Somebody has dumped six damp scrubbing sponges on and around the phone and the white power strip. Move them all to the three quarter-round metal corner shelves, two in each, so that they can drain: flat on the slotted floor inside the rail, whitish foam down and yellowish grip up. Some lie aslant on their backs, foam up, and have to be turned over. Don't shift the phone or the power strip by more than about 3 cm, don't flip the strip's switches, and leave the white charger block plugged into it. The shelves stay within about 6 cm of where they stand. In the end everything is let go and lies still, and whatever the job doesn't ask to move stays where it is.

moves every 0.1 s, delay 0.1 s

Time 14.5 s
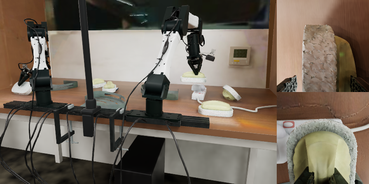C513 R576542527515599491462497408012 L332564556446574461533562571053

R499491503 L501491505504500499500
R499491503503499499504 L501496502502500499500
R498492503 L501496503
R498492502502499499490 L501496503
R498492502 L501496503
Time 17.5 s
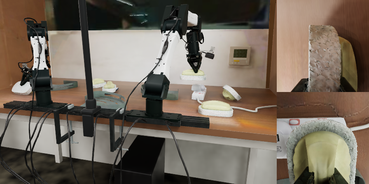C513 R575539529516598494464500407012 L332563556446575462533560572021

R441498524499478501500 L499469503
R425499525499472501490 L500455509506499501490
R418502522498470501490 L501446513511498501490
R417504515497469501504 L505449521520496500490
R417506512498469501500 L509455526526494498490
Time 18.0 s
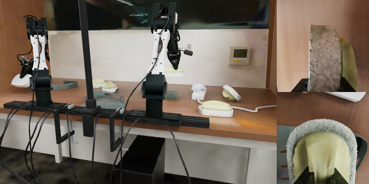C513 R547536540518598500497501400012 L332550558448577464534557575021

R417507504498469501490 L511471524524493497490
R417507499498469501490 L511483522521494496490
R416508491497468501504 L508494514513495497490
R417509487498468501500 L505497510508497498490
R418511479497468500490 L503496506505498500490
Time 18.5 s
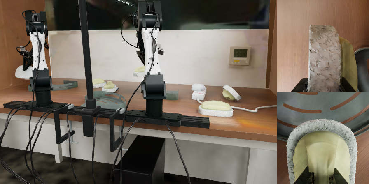C513 R509536542516598508542501409012 L335541564452586480530537588021

R420512474497468500490 L502495506504499501490
R422514467497468500504 L501495505504499501490
R425515462498468500500 L501495505504499501490
R429516454498468500490 L501495504503499501490
R432516449497467500490 L501495504503499501490
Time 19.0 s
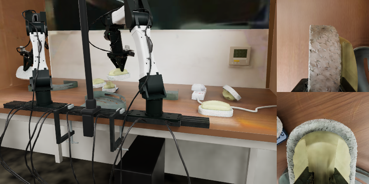C513 R470539529510598515582501442012 L335542565453587482530535589021

R445521452497471499504 L501495504503499501490
R455525457497475499500 L501495504503499501490
R476527470497485499490 L501494503503499502490
R490525481497491499490 L500494503503499502490
R500517491497497499504 L500495503502499502490
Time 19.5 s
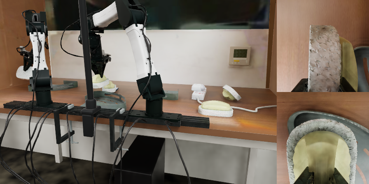C513 R451545514505598518596500471012 L335541565453587482529534589021

R502511494497499499500 L501496503
R501508495497499500490 L501496503
R501508495 L501497503
R501508495497499500504 L501496503
R501509495 L501496503
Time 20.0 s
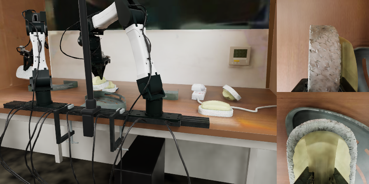C513 R452546514505598518596500471012 L335541565453587482529534590021

R501508495497499500490 L500496503
R501508496 L501496503
R501507496498500500504 L501496503
R501507496 L501496503
R501507496498500500490 L501496503
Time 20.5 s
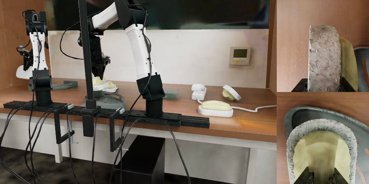C513 R452546513506598517596499472012 L335541565453587482529534590021

R501507496 L500496503
R500506497498500500504 L500496503
R501506497 L501496503
R500506497498500500490 L501496503
R500506497 L500496503
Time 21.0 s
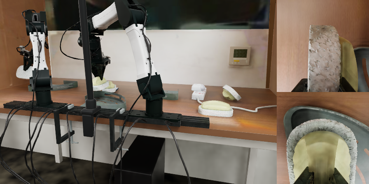C513 R452547513506598517596499472012 L335541565453587482529534590021

R500506497498500500504 L501496503
R500506497 L501496503
R500506497498500500490 L500496503
R500506497 L501496503
R501506497498500500504 L501496503
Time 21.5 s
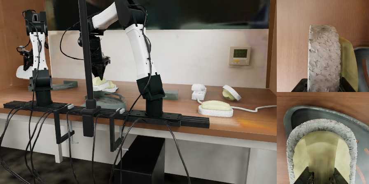C513 R452547513505598517596499472012 L335541565453587482529534590021

R500504498 L500496503
R500503499499500500490 L500496503
L501496503
R500502500500500500504 L501496503
L501496503
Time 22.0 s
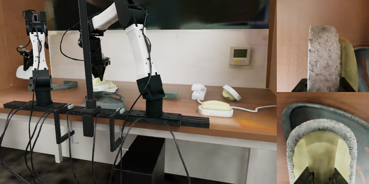C513 R452548512505599516596499472012 L335541565453587482529534590021

R501502500500500500490 L501496503
L500496503
R501501500500500500504 L500497503
L501498502
R500500500500500500490 L501498501
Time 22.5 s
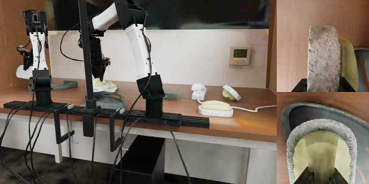C513 R452548512505599515596499472012 L335541565453587483528533590021

L501498502
R500499500500500500504 L501498501
R498503500500499500500 L504499510507499499490
R497506500500497500490 L507499518514498498490
R496515500499496500490 L516499539530496492490
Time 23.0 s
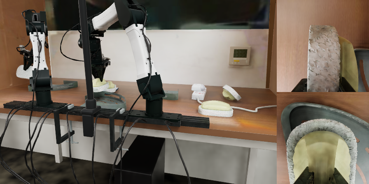C513 R452548513505599516596500472012 L335540567453587486527530591021

R495523499498495499504 L526501552541496487490
R497529498498496498500 L538503561549498480490
R499535497497497497490 L547505563551501475490
R502536496497498496490 L555509554549507472490
R503535496497499496504 L559513545545511471490
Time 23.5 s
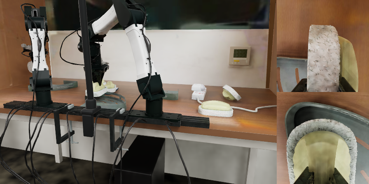C513 R450555513502598518597503476012 L340536593461580545524461589021

R502526496497499497500 L557525526534514474490
R502521497497500497490 L553533513526514477490
R501516497497500497490 L541535502513512483490
R501514498497500497504 L531531497505509487490
R501513497497500497500 L520519499502507492490
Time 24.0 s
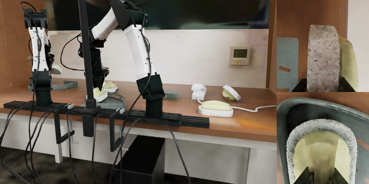C513 R450560513502598517597502476012 L354542603482556581518421558021

R501512498497500497490 L515516499500505495490
R501511498498500498490 L512515498498504496490
R501511498498500498504 L511515498497504497490
R501511498498500498500 L511515498497504497490
R501510498498500497490 L511515498498504497490
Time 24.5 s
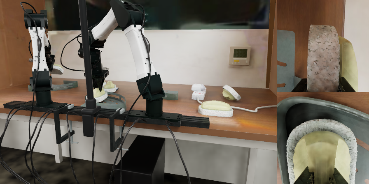C513 R450561513502598517597502476012 L356542603486554583516418556021

R501510498498500497490 L510515498498504497490
R501510498498500498504 L510515498497504498490
R501510498498500498500 L510515498497504498490
R502510498498500497490 L510515498497503498490
R501510498498500497490 L510515498497503498490
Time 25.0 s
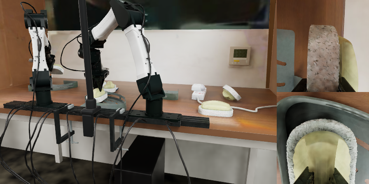C513 R450561513502598517597502477012 L356542604486554583516418555021

R501510498498500498504 L509515498497503498490
R501509499498500498500 L509515498497503498490
R501510498498500498490 L508515498497503498490
R501509499498500498490 L509515498497503498490
R502513498497500496504 L509515498497503498490
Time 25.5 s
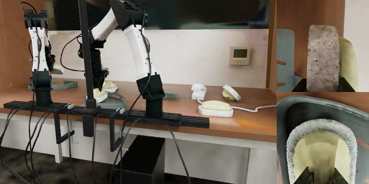C513 R450561513502598517597502477012 L356542604486554583516418555020

R503517498496500495500 L508515498497503498490
R502517498496500496490 L509515498497503498490
R502514498496500496490 L509515498497503498490
R501506499498500498504 L508515498497503498490
R500502500499500499500 L509515498497503498490
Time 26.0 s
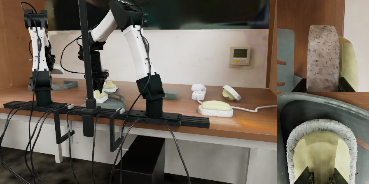C513 R450563512504599516597500477012 L356542604486554583516418555020

R500502500499500499490 L509515498497503498490
R500502500 L509515498497503498490
R500502500499500499504 L508515498497503498490
R500502500 L509515498497503498490
R500502500499500499490 L508515497497503498490
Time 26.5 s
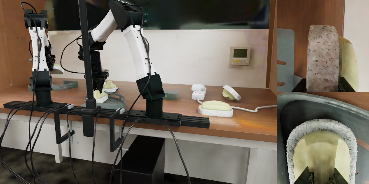C513 R450563512504599516597500477012 L356542604487554583516418555020

R499502501 L508515497497503498490
R499502501500500500504 L507515497497503498490
R499502501 L507514498497503498490
R499502501500500500490 L507514498498503498490
L507514498498503498490
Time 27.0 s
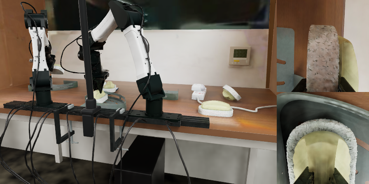C513 R450563512504599516597500477012 L357543604487554583516418555020

R500502500499500499504 L507514497497503498490
L506514498498502498490
R500502501500500500490 L506513498498502499490
R499502501 L506513498497502499490
R500502500499500499504 L505513498498502499490
